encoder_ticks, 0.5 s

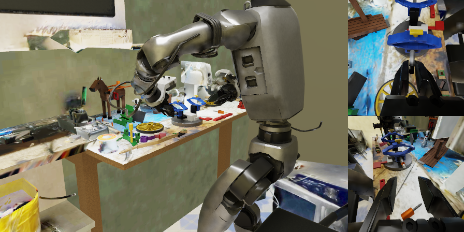R joints -37 -64 88 15 57 -52 27, 208 -101 53, 32 90 -31, 94 -34 -1, 37. L joints -46 76 -65 -1 -36 -3 -44, 227 110 45, 1 -71 -71, -100 -1 -1, 10. Camera -363 749 302, 64 -71 -29, -74 -67 0
1625,1318,3054,2222,2693,1460,2359,37,1522,2912,1311,2032,1634,2016,1545,10

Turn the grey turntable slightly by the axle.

1625,1318,3054,2222,2693,1460,2359,37,1570,2969,1314,1921,1586,2067,1661,10
